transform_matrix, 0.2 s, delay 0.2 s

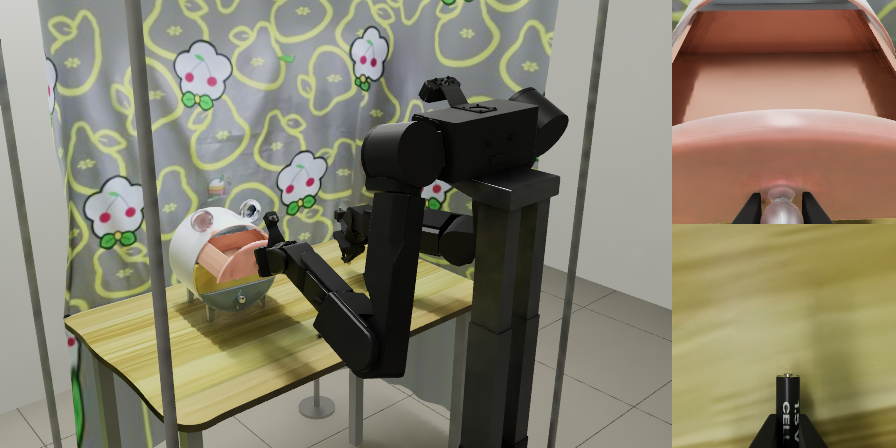R 540 -132 56, 43 -9 -90, -21 -98 0, 9. L 386 262 209, 92 -13 -36, -14 -99 0, 17. Camera -940 1160 878, 72 -61 -34, -65 -76 0
right matrix: 0.879 -0.213 0.426 0.540 -0.192 -0.977 -0.094 -0.132 0.436 0.001 -0.900 0.056; gripper: 0.009
left matrix: 0.356 -0.137 0.924 0.386 -0.048 -0.991 -0.128 0.262 0.933 0.001 -0.359 0.209; gripper: 0.017

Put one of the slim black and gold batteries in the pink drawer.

right matrix: 0.876 -0.219 0.430 0.540 -0.195 -0.976 -0.101 -0.136 0.442 0.004 -0.897 0.056; gripper: 0.000
left matrix: 0.355 -0.150 0.923 0.380 -0.059 -0.989 -0.138 0.262 0.933 -0.006 -0.360 0.207; gripper: 0.007
